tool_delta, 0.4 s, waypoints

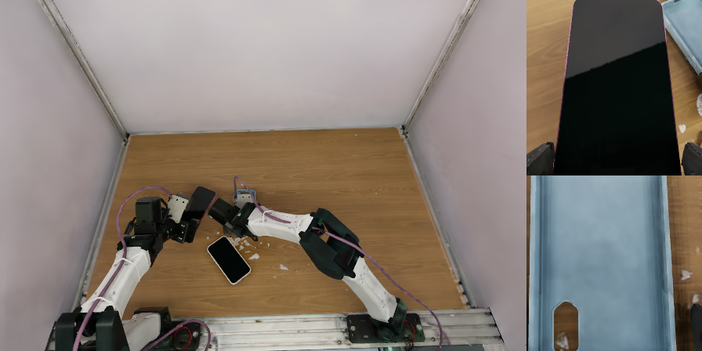R -73 936 459, 1 85 52, 100 -2 2, 87. L -249 848 423, 28 71 65, 92 -1 -39, 71. Camera 952, -1 82 57, 100 2 0

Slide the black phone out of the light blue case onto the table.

R523503452508505503501 L500500500500500500460
